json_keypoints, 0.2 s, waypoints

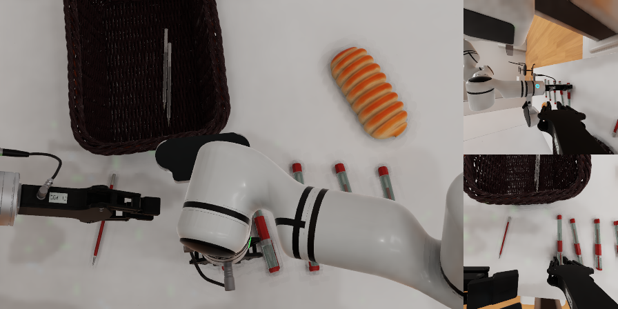R 257 20 12, 0 0 -100, 12 -99 0, 21. L 291 108 154, 2 -93 -38, -2 37 -93, 23. Camera 150 -2 848, 28 2 -96, 2 -100 -1
{"right": {"points": [257.0, 19.2, 132.0, 254.7, 39.9, 12.1, 259.7, -0.8, 12.0]}, "left": {"points": [288.0, 218.8, 199.2, 290.2, 115.7, 134.4, 291.1, 99.6, 174.0]}}

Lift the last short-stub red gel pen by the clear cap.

{"right": {"points": [259.2, 18.7, 131.2, 258.1, 28.9, 11.2, 260.6, 9.0, 11.2]}, "left": {"points": [288.0, 218.8, 199.3, 290.1, 115.7, 134.4, 291.1, 99.6, 174.2]}}
